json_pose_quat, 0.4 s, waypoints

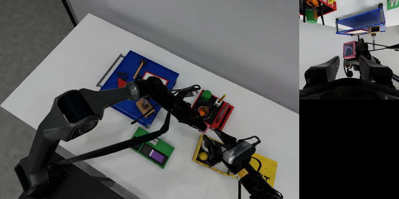R 399 -106 198, 47 85 -23, -86 50 8, 43. L 413 -56 183, 0 -90 -44, 16 44 -88, 40. Camera 167 1 835, 34 20 -92, 52 -86 0
{"right": {"position": [0.399, -0.106, 0.198], "rotation": [0.521, -0.370, 0.692, 0.337], "gripper": 0.043}, "left": {"position": [0.413, -0.056, 0.183], "rotation": [0.045, 0.068, 0.847, -0.526], "gripper": 0.040}}

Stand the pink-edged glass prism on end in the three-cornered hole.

{"right": {"rotation": [0.521, -0.370, 0.691, 0.337], "gripper": 0.042}, "left": {"position": [0.414, -0.057, 0.190], "rotation": [0.047, 0.066, 0.843, -0.533], "gripper": 0.000}}
